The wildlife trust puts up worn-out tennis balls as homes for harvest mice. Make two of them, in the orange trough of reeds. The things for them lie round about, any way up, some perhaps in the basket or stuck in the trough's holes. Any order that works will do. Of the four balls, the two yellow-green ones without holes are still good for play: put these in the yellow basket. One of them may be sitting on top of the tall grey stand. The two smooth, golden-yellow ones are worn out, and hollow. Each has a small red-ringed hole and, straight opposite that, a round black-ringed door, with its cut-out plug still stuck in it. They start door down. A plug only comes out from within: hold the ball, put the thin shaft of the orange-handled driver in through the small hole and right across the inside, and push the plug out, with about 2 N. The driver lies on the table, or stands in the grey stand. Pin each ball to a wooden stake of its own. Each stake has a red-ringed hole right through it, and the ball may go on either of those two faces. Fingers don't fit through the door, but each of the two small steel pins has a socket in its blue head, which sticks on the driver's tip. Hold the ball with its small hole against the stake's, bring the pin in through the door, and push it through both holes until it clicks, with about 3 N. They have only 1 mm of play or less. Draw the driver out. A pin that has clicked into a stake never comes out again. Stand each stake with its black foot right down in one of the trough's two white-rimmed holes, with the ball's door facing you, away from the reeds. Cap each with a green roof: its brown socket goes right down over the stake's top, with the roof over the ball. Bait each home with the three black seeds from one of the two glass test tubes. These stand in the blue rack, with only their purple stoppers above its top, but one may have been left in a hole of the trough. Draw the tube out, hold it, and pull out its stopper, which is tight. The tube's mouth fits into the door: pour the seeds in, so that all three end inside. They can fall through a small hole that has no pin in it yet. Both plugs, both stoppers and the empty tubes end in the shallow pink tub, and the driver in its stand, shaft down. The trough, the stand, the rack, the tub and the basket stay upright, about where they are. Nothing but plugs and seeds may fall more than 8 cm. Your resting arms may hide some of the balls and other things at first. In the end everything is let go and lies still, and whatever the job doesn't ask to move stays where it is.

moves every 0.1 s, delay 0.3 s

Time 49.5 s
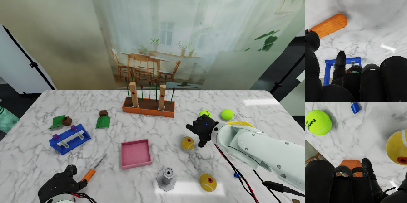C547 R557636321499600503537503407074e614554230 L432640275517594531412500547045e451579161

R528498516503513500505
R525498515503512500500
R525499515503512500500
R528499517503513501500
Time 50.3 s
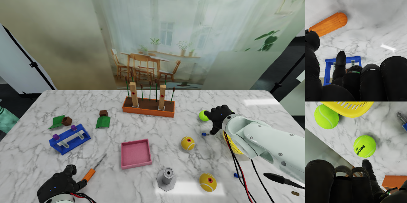C547 R579633334503599512502512401078e613556231 L432639275517593531412500547045e452579161

R525498516503512500500
R528498518504514500500
R525498516503512500500
R525499516503512500500
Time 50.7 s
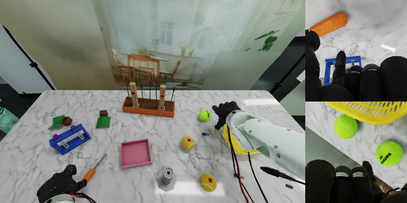C547 R590632340506599516485517403082e611558233 L432639275517593531412500547045e452579161

R526499517503512500500
R523500515503511501500
R514500509502507501500e491508504
R510503507501505500500
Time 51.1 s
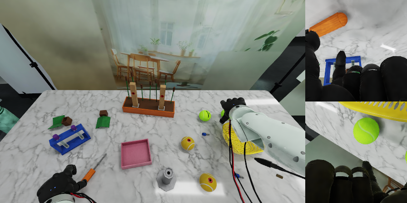C547 R601632347510598519468521408082e607560237 L432639275517593531412500547045e452579161

R510507506501505500500
R510507506501504500500
R508504506501503500500
R507504505501503501500
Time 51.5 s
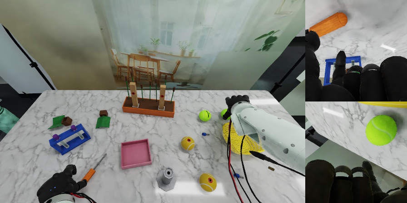C547 R607632351511597521459524412082e603563239 L432639275517593531412500547045e452579161

R505504504
R505504503500502500500
R505503504501503500500
R505503504
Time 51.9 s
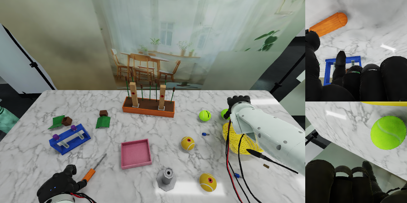C547 R610634353512597522455525414082e601565241 L432639275517593531412500547045e452579161

R503502502
hold
hold
hold
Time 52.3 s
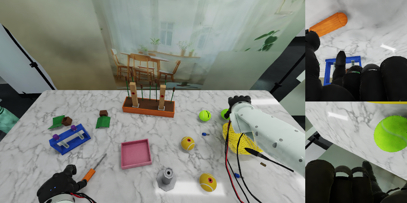C547 R612635354513597522453526416082e599565243 L432639275517593531412500547045e452579161

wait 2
R500511501
R501519501
R501518499
R502515499
R501514500
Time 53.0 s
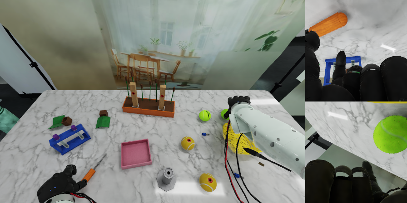C547 R612638355513596523453526416082e597566244 L432639275517593531412500547045e452579161

R501513500499501500500
R501510500
R501505500
R501505500
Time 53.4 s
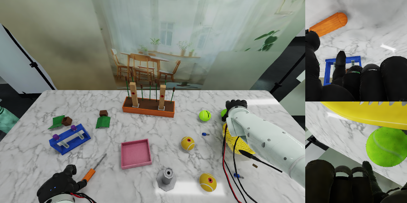C547 R612644355513597522452526416082e593569246 L432639275517593531412500547045e452579161

R501506501
R501508501
R501507501
R501504500500501500460
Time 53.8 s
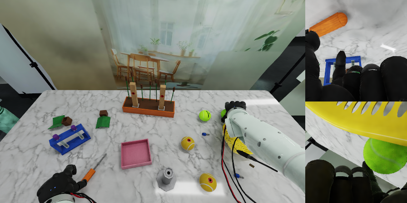C547 R613647355513597522452525416082e590570247 L432639275517593531412500547045e452579161

R500503499500500500460
R500502498500500500460
R500501498500500500460
R501501499500500500460
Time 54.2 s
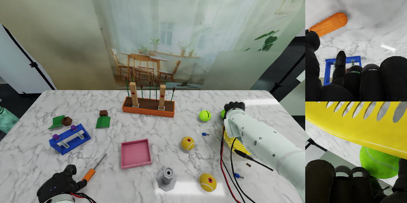C547 R613648356513597522452526416055e588570248 L432639275517593531412500547045e452579161

R501501499500500500460
hold
hold
hold
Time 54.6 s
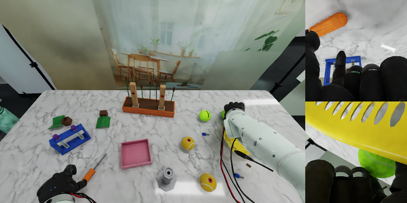C547 R613649355513597522452526416051e588570248 L432639275517593531412500547045e452579161

hold
R500485499
R500469499
R501455492503500499490
R500451483505499497490
R501466473504498497490
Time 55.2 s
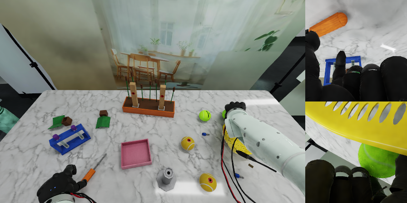C547 R613645354513597522451525416051e592569246 L432639275517593531412500547045e452579161

R500481469503498498490
R501489466502499498490
R500493478
R501497477502500499490
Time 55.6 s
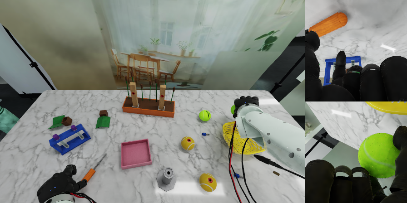C547 R615629347516595527452531418051e606563235 L432639275517593531412500547045e452579161

R502498470503500499490
R504501463503500498490
R502501477e506498480
R501511480501499499490e501506483
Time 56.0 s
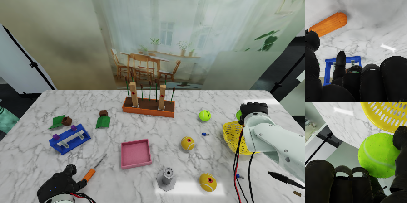C547 R615626335518594530453535419051e612559227 L432639275517593531412500547045e452579161

R501519477503500499490
R502525472502500498490
R501516483
R502515493
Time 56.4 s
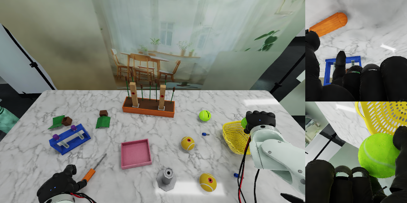C547 R617628325520592534454540421051e615558219 L432639275517593531412500547045e452579161

R501516499e490518494
R500519497e488519493
R501516497
R502510499
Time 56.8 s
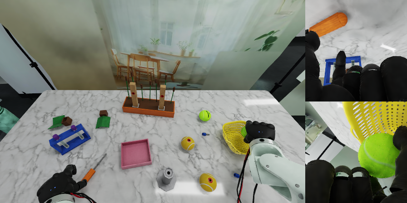C547 R617636320521591536455542421051e614561215 L432639275517593531412500547045e452579161

R501507500
R501507500
R500508501e492511496
R500508501e491512495
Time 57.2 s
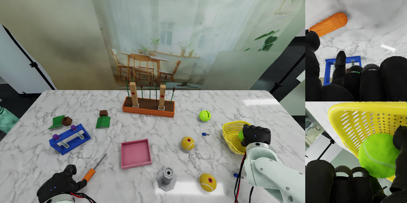C547 R617641319521591535455541421051e611566214 L432639275517593531412500547045e452579161

R501508499
R501506500
R500503501501500500528
R500500501501500500528
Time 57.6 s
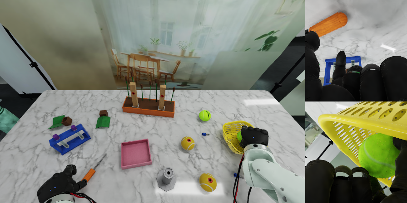C547 R617644319521591535455541421051e608569213 L432639275517593531412500547045e452579161

R500499500501500500521
hold
hold
hold
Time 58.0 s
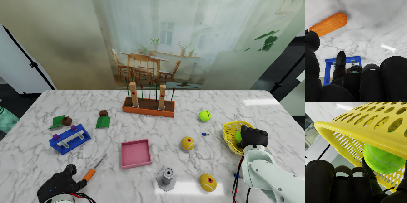C547 R617645319521591536455542421072e607571212 L432639275517593531412500547045e452579161

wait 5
R500484501
R500469501
R492457509497500501500
R483455515494500503500
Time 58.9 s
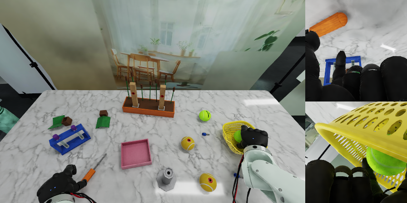C547 R617645319521591536454542421073e608570212 L432639275517593531412500547045e452579161

R475466525495498504505e501496514
R473484527494498504505e490510518
R472494526493500505500
R484493519496500503500
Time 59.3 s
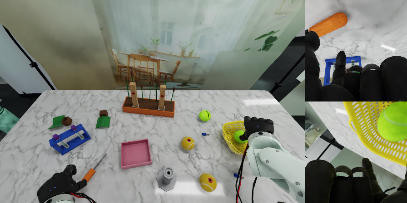C547 R613630323518594530453535419074e613563215 L432639275517593531412500547045e452579161

R483497519496500503505
R479504521493500503505
R472502527494499504500
R484500518496500502500
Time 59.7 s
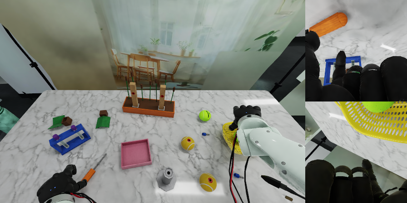C547 R604627331513597522452525416078e609566222 L432639275517593531412500547045e452579161

R484501518495500502500
R479505521493500503500
R475503524494500504500
R484502518496500503500
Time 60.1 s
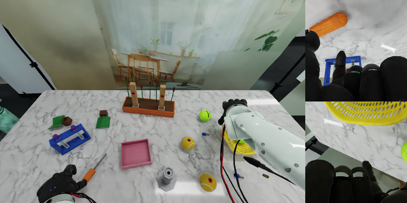C547 R595628339508599513451516414081e602569232 L432639275517593531412500547045e452579161

R489505514497500502500
R491509510497501501500
R490509508497500501500
R493507507497500501500
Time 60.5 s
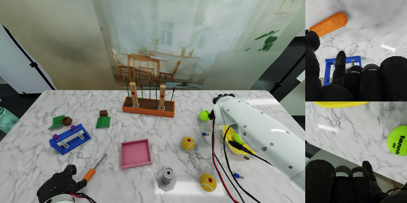C547 R587630347503600506451507413081e595571241 L432639275517593531412500547045e452579161

R495505506
R496505505498500500500
R496505504
R496504504499500501500
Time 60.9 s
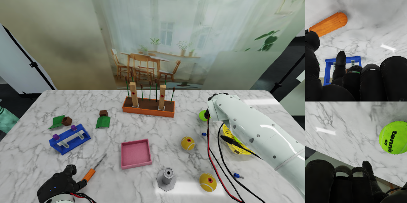C547 R583633350501600503450503413081e590571246 L432639275517593531412500547045e452579161

R496504504
R497503504498500500500
R499502502
hold
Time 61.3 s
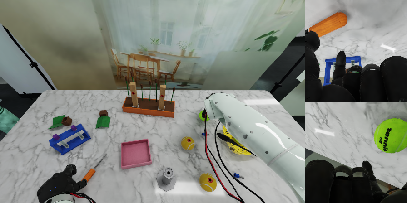C547 R581635352500600501450501413081e587571248 L432639275517593531412500547045e452579161

hold
hold
hold
hold
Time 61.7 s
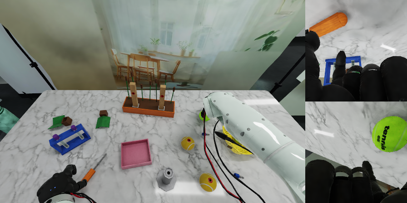C547 R580635353500600499450500413081e585571249 L432639275517593531412500547045e452579161

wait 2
R501510499
R501519497
R500519495
R500516496
R499514499
R499514498
R499511498
